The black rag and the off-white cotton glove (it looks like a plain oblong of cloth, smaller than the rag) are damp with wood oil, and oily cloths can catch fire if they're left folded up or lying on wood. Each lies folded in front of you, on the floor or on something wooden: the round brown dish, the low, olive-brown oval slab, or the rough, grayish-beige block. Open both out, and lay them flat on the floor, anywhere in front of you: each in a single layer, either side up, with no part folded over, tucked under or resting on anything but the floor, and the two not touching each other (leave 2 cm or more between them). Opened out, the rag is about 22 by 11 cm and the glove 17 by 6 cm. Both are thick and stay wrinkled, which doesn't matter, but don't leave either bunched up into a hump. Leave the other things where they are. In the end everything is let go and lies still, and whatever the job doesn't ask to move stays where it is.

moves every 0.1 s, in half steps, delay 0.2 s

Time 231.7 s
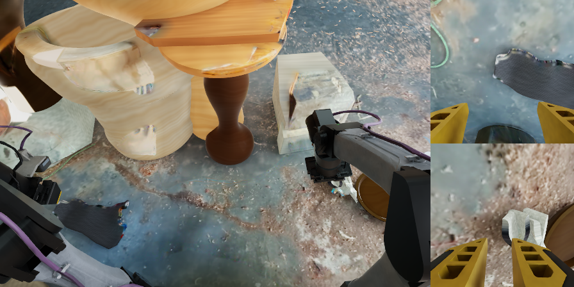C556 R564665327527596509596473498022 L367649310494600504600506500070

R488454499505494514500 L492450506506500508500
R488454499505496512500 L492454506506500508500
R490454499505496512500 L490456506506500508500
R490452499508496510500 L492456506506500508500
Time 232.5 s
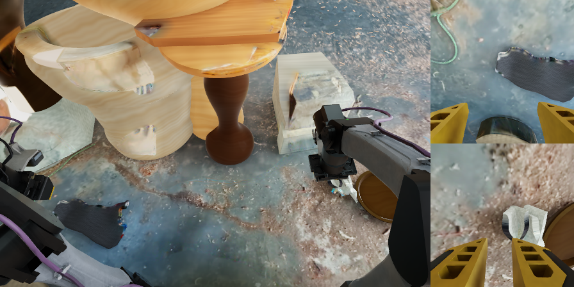C556 R564662327521597508598479499022 L367642310492600505600508500070

R491460502507496506500 L490474508506500508500
R491462502507496506500 L490474508506500510500
R491466502507498504500 L490474508506500510500
R494480500 L490476508506500508500
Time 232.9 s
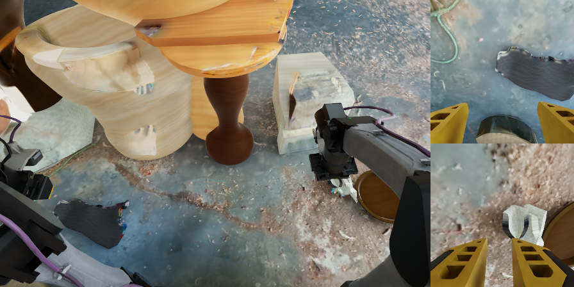C556 R564661327520598509598480500022 L367641310493600504600507500070

R496494499 L490482506504498507500
R496502499 L495492503
R498504499
L498504501
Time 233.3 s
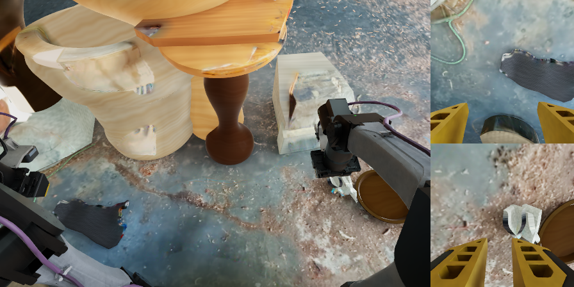C556 R563657327518598511598482500022 L366638311489599507599511500070

L498504501
L498504501
L498504501
hold
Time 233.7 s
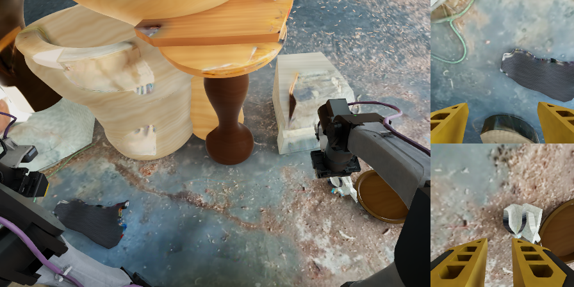C556 R563657327518598511598482500022 L366638311489599507599511501070

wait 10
R510514492498498508507
R520524487496496514507
R525532484495494517511
R522532485495494517508
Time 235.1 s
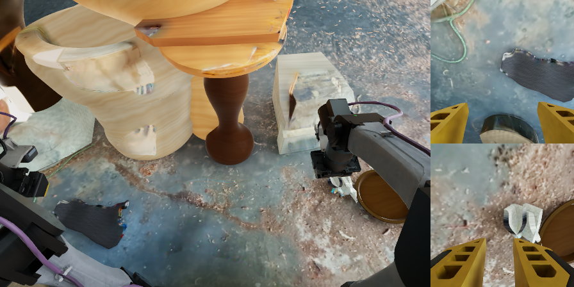C556 R564658326516598510599484500028 L366638310489599507599511501070

R513528491499490518500
R501522496500490515500
R499522496499492512508
R499520496499492512508
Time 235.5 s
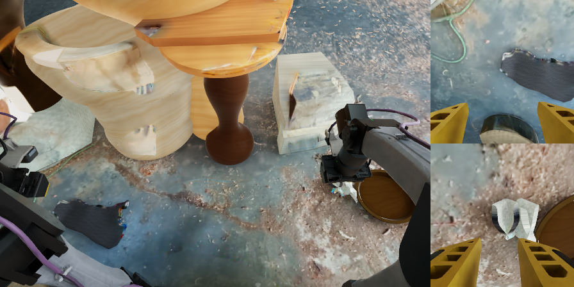C556 R569661323510599508600490500036 L366638310489599507599511501070

R503522495499494512500
R506526491497494512500
R506526491497494512500
R502524492497494512500
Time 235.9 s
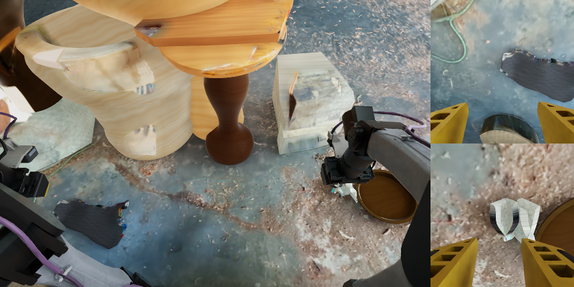C556 R570663323506599508600494501043 L366638310489599507599511501070

R497520495497494510500
R495516497500494506500
R492514498498496506500
R495512497499496504500
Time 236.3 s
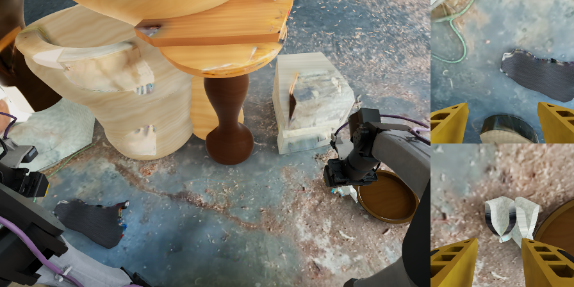C556 R571664323503600508600497503043 L366638310489599507599511501070

R494510498
R497510497
R497508497
R499504498
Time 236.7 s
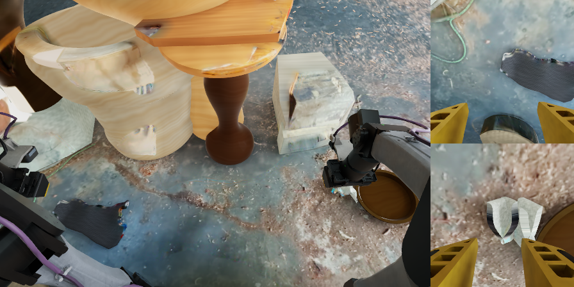C556 R570665322502600507600498504043 L366638310489599507599511501070

hold
hold
hold
R502506501501502498500
